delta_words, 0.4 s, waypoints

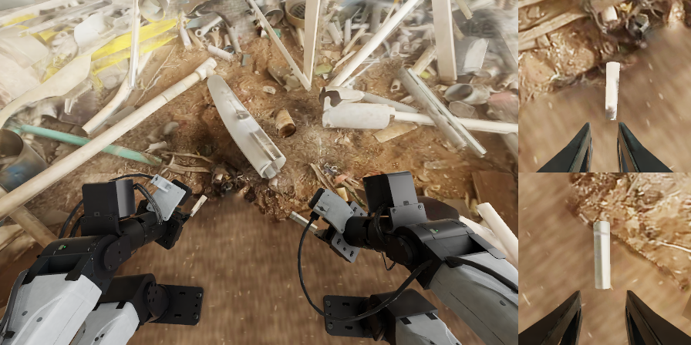R 141 495 109, -41 87 27, 57 2 82, 39. L -198 502 144, 24 84 49, 88 3 -48, 25. Camera 544, -1 89 46, 100 1 0

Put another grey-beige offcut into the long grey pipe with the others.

R down 3 near 1 tipaway 1 open 1 L right 9 up 2 away 1 tipaway 1 cw 3 tipright 2 close 1
